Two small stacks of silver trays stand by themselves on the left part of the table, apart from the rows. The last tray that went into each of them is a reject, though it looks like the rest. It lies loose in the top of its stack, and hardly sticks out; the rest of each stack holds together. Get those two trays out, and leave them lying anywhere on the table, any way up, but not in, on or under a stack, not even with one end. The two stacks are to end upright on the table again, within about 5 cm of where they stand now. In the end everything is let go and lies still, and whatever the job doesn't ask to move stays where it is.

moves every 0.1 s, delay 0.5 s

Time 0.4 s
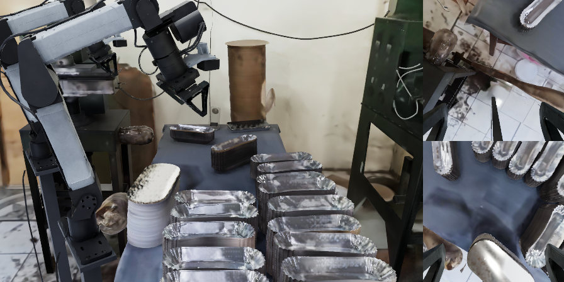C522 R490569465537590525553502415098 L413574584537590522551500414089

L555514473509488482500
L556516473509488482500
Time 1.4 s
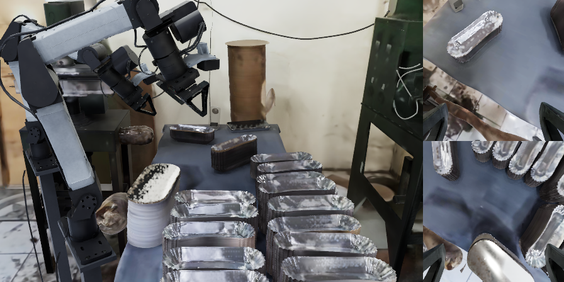C522 R490569465537590525553502415098 L451597548557572539552505415089

L556505464507493480500
L554507464507494481500
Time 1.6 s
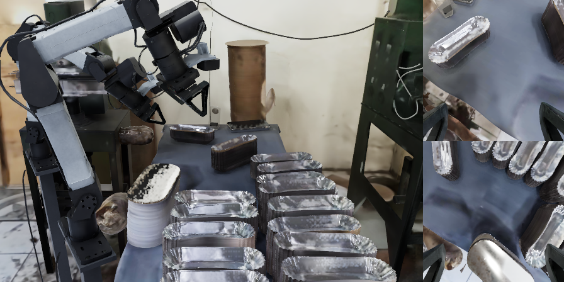C522 R490569465537590525553502415098 L458603542560567543553506416089

L552509464507494482500
L543507469507494484500
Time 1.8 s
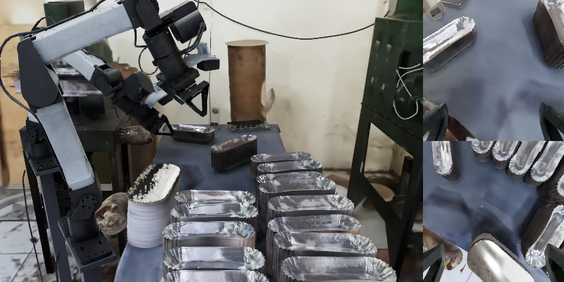C522 R490569465537590525553502415098 L466609535563563546554507416089

L537505474507495487500
L525500484506495490500
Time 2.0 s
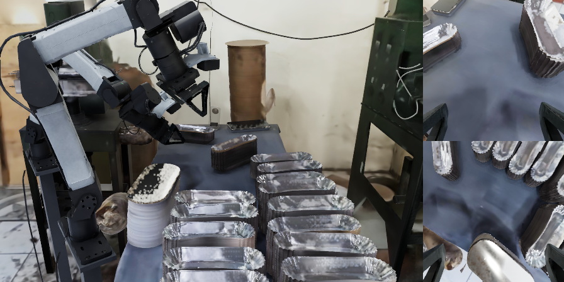C522 R490569465537590525553502415098 L475612529567556549556507417089

L518497491505496492500
L509496497504496495500
